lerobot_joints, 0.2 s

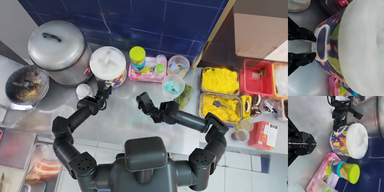R joints -45 -40 68 -119 -81 36 -47, 456 17 231, 63 40 -67, 53 -85 0, 0. L joints -54 45 -85 -73 83 10 21, 606 255 79, 69 -11 -71, -16 -99 -1, 30. Camera 67 3 1452, 31 -2 -95, -3 -100 1
{"right_j1.pos": -45.4, "right_j2.pos": -40.1, "right_j3.pos": 67.6, "right_j4.pos": -118.8, "right_j5.pos": -80.6, "right_j6.pos": 36.2, "right_j7.pos": -47.0, "right_grip.pos": 0, "left_j1.pos": -54.3, "left_j2.pos": 44.5, "left_j3.pos": -85.3, "left_j4.pos": -72.7, "left_j5.pos": 83.4, "left_j6.pos": 10.3, "left_j7.pos": 21.2, "left_grip.pos": 29}

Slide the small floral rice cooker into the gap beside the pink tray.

{"right_j1.pos": -45.4, "right_j2.pos": -40.1, "right_j3.pos": 67.6, "right_j4.pos": -118.8, "right_j5.pos": -80.6, "right_j6.pos": 36.2, "right_j7.pos": -47.0, "right_grip.pos": 0, "left_j1.pos": -56.0, "left_j2.pos": 44.5, "left_j3.pos": -84.3, "left_j4.pos": -73.1, "left_j5.pos": 83.8, "left_j6.pos": 10.6, "left_j7.pos": 21.6, "left_grip.pos": 30}
